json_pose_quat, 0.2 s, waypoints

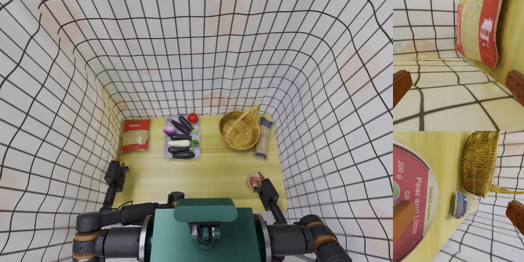R 262 -311 85, 89 18 -41, 40 8 91, 71. L 361 430 132, 94 2 -35, -35 0 -94, 72. Camera 68 19 1155, 41 0 -91, -1 -100 -1
{"right": {"position": [0.262, -0.311, 0.085], "rotation": [0.343, 0.531, 0.651, 0.420], "gripper": 0.071}, "left": {"position": [0.361, 0.430, 0.132], "rotation": [0.408, -0.584, 0.579, -0.397], "gripper": 0.072}}

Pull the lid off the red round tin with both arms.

{"right": {"position": [0.269, -0.300, 0.084], "rotation": [0.340, 0.513, 0.659, 0.432], "gripper": 0.072}, "left": {"position": [0.361, 0.429, 0.132], "rotation": [0.408, -0.584, 0.579, -0.396]}}
